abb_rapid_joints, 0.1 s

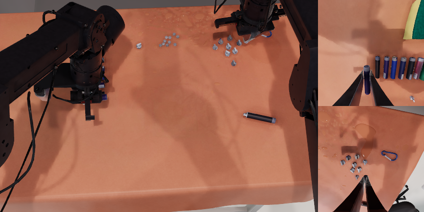R joints 9 145 136 -78 -1 0, 492 -231 56, -1 0 -100, 15 -99 0, 3. L joints -28 125 99 -68 -8 -124, 362 129 49, -4 15 -99, 100 7 -3, 12. Camera -31 -9 850, 42 -2 -91, -4 -100 0
T_ROB_R: MoveAbsJ [9.3,145.2,136.2,-78.1,-0.9,-0.3], vmax, fine, tool0;
T_ROB_R: g_MoveTo 2.5;
T_ROB_L: MoveAbsJ [-28.3,125.2,99.3,-67.6,-7.8,-123.8], vmax, fine, tool0;
T_ROB_L: g_MoveTo 12.0;

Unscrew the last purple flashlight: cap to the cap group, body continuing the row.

T_ROB_R: MoveAbsJ [9.3,145.2,136.1,-78.4,-0.7,-0.1], vmax, fine, tool0;
T_ROB_R: g_MoveTo 0.0;
T_ROB_L: MoveAbsJ [-27.9,125.1,99.3,-68.4,-9.8,-123.9], vmax, fine, tool0;
T_ROB_L: g_MoveTo 0.0;
